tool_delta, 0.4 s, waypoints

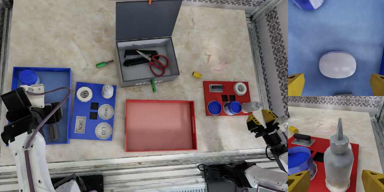R 643 780 117, -29 21 93, 95 -1 30, 59. L -215 790 112, -6 93 36, 99 0 17, 75. Camera 860, 18 96 22, 98 -19 0

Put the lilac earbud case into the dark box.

R500500500500500500501 L488498523500500499501
